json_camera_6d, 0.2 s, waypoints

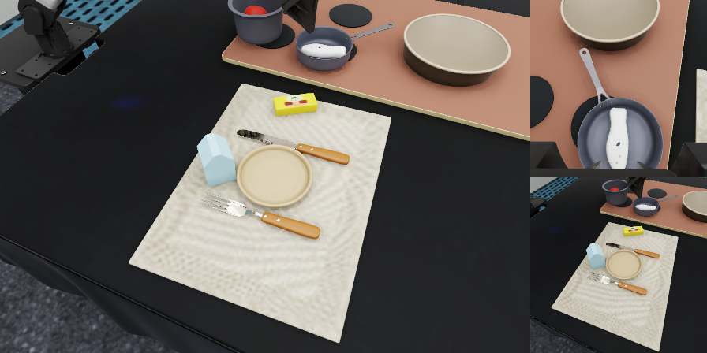R 88 -310 683, 67 50 55, -13 81 -57, 38. Camera 468, -2 -58 -82
{"arm": {"position": [0.088, -0.310, 0.683], "rotation": [0.730, -0.312, -0.609, -0.133, 0.808, -0.574], "gripper": 0.038}}

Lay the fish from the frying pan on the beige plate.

{"arm": {"position": [0.099, -0.295, 0.704], "rotation": [0.753, -0.294, -0.588, -0.138, 0.805, -0.578], "gripper": 0.045}}
